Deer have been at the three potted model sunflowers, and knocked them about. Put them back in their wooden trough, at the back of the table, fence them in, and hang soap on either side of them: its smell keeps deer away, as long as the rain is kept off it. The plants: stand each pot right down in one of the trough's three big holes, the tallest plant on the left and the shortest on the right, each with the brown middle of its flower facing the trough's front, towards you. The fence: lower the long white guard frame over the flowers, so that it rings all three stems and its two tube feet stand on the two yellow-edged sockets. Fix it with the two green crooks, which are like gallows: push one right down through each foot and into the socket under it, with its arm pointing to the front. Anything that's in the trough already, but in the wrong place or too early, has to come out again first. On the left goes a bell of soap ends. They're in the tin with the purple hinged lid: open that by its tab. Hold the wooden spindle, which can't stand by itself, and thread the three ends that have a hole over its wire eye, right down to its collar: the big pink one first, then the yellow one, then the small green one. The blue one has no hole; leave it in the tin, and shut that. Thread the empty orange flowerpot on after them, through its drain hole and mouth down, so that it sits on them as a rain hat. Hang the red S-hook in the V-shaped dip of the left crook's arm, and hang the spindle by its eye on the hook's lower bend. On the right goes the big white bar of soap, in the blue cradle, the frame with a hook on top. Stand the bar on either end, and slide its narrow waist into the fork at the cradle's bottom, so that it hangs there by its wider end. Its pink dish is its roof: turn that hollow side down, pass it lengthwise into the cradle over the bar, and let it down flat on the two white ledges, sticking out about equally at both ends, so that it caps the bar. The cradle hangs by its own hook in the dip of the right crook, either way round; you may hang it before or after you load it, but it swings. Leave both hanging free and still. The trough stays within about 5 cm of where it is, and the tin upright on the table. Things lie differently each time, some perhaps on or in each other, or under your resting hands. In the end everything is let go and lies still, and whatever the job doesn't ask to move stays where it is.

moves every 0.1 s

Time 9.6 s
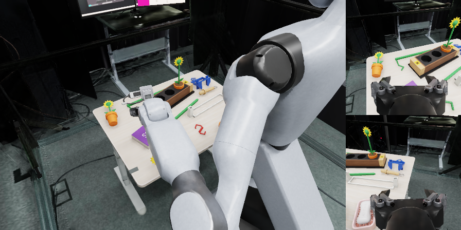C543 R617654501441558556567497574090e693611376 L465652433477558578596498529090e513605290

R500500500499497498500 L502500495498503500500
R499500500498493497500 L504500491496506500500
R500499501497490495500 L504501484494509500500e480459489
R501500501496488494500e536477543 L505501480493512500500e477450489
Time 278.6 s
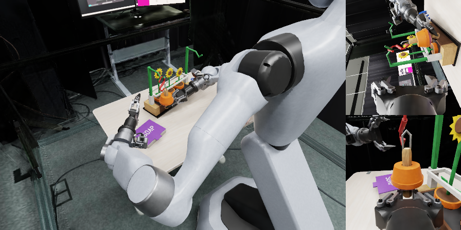C543 R484683471418534453450500587022e625629477 L458650444514496599483598506089e492607306

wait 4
R500501499500501500490
R499501499501503500490
R500501498
R501500497501502500490
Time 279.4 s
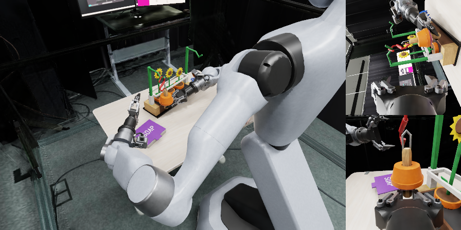C543 R484683471417534456453499588022e626629477 L458649444514496599483598506089e492607306

R498501497
R497501494500502499490
R495501493
R495502491
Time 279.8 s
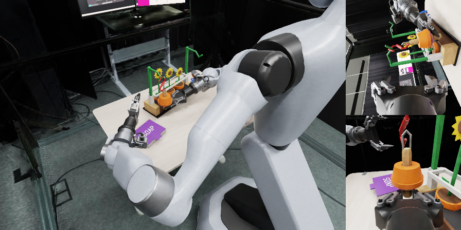C543 R482683469416534458455499590022e627630476 L458649444514496599483598506089e492607306

R495505493
R497506494
R498506496
R498506497
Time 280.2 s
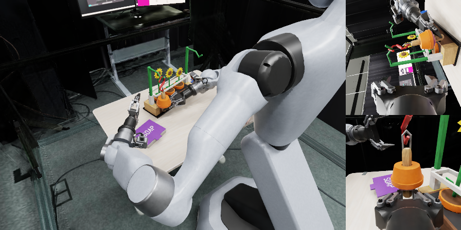C543 R481685467416534458455499589022e625631475 L458649444514496599483598506089e492607306

R498507497
R499508497
R500506498
R500503499
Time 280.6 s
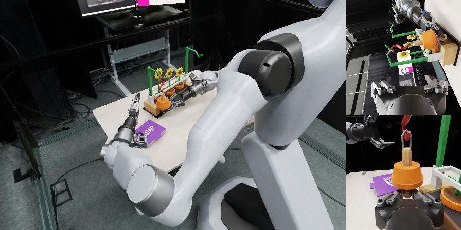C543 R480686466416534458455499589022e624631474 L458649444514496599483598506089e492607306

hold
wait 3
R500500500500500500516
R500500500500500500516
R500500500500500500514
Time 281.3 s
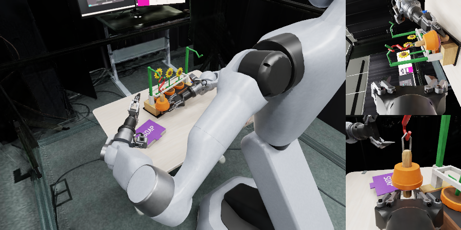C543 R480687466416535458455499589034e624631474 L458649444514496599483598506089e492607306

R500500500500500500505
hold
hold
hold
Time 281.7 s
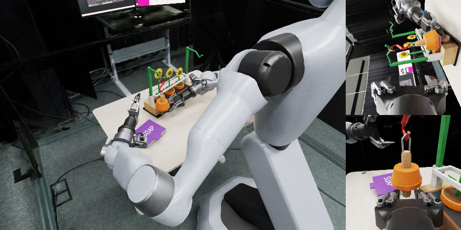C543 R480687466416535458455499589037e625631474 L458649444514496599483598507089e492607306

hold
hold
R510501505
R519501510
R529501515501501500500
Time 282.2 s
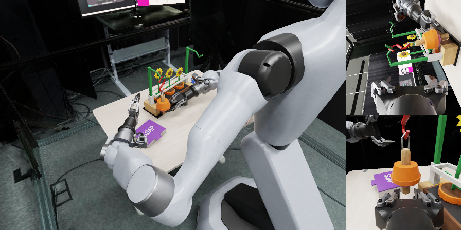C543 R485687469416535459455499590037e629631475 L458649444514496599483598507089e492607306

R531497515502501500500
R529497514502501500500
R525496518508503500500
R525497522513504500500
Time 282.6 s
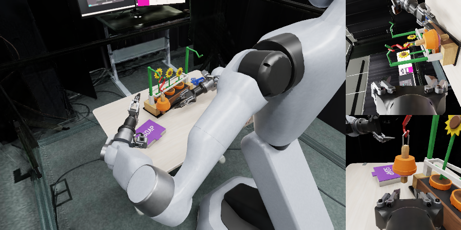C543 R497687477414539465459490591037e641628477 L458649444514496599483598507089e492607306

R520497516511503500500
R518498516511504499500e525497497
R521498520515505499500e529496496
R516497516510504500500
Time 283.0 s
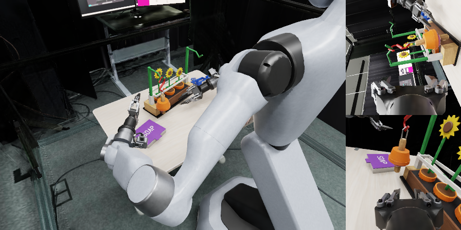C543 R505686486413545479465474590037e652626477 L458649444514496599483598507089e492607306

R516497515510503500500
R520498522515505499500
R517500516510504499500
R515498512510503500500
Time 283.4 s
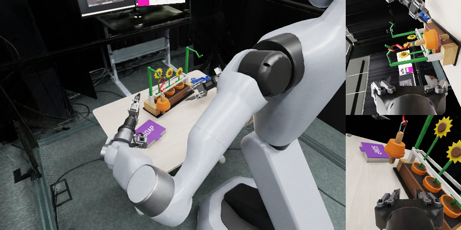C543 R512685494412548492470459586037e660623477 L458649444514496599483598507089e492607306

R520499521515505499500
R517501516510504499500
R515499512509503500500e515498494
R521499521514504499500
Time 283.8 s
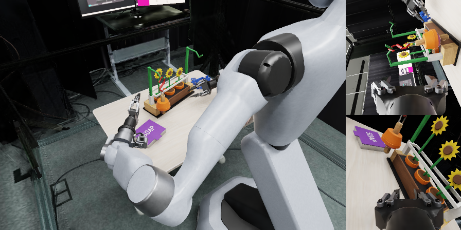C543 R519685502413549506475444579037e667621475 L458649444514496599483598507089e492607306

R517500517510504499500
R515498516510504500500
R520498522515505499500
R518501516510504498500
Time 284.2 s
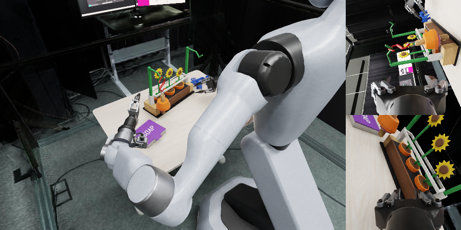C543 R526684511414547521479431569037e673618474 L458649444514496599483598507089e492607306

R516500513510504499500
R520498522515505500500
R517502515510503499500e510500492
R517502515509504499500e509502491
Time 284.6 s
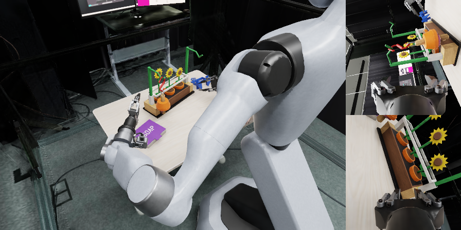C543 R533684518416543534482420558037e677617472 L458649444514496599483598507089e492607306

R521498523514506499500
R517501517510504499500
R516501516510504499500
R520500522514505499500
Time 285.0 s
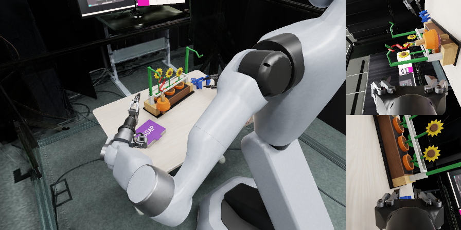C543 R540682526419536547486411543037e679617470 L458649444514496599483598507089e492607306

R518503516510504499500
R516504514508503499500
R515501515509503499500
R516503515508504498500
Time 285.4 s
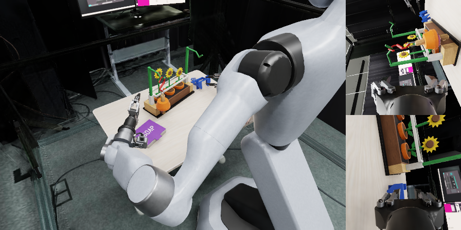C543 R546682533422530555487406532037e681617469 L458649444514496599483598507089e492607306

R512503512506503499500
R508502507504502499500
R507502506504502499500
R506501505504501500500e501504495
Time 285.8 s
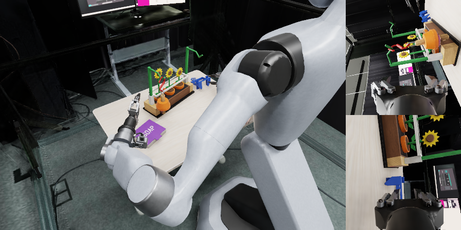C543 R549682536424526559487404525037e681617468 L458649444514496599483598507089e492607306

R506503505503501499500
R506502506502502499500
R505500506503502500500
R505500505503501500500
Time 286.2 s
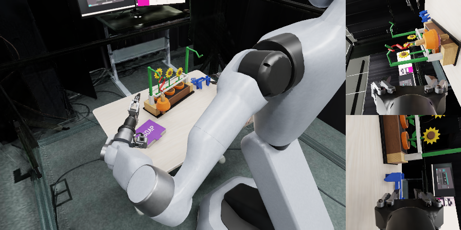C543 R551682538425524561487403522037e681618467 L458649444514496599483598507089e492607306

R505502504
R503501503
R502501502
hold
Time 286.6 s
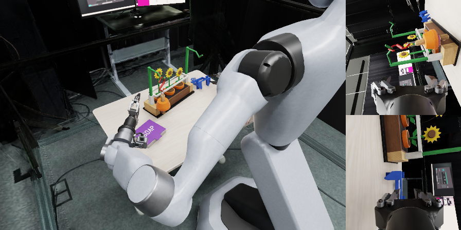C543 R551682538425524562487403521037e681619467 L458649444514496599483598507089e492607306

hold
R495508506501501500486
R491515510501501500486
R490515508500500500489
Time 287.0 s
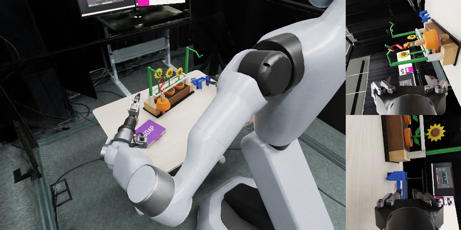C543 R549686541425523562487403521025e678621467 L458649444514496599483598507089e492607306

R492511509
R492508509
R492506507
R495505506
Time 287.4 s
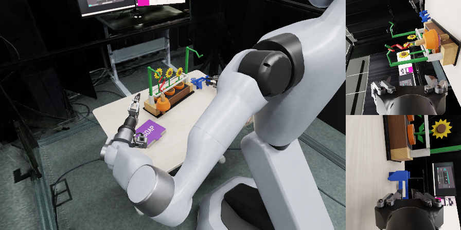C543 R546689544425523562487403521023e673624467 L458649444514496599483598507089e492607306

R495503505
R495503504
R495502504
R495502504
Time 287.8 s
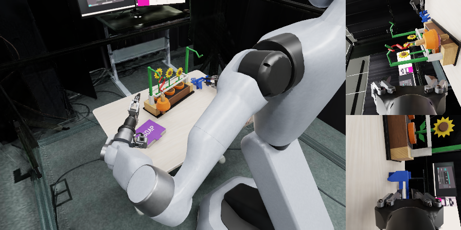C543 R544690545425523562487403521023e671625468 L458649444514496599483598507089e492607306

R495502504
R496501503
R498501501
hold
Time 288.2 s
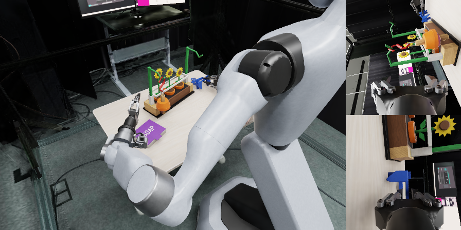C543 R543690546425523562487403520023e670626468 L458649444514496599483598507089e492607306

hold
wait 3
R500500500500500500477
R500500500500500500477
R500500500500500500487
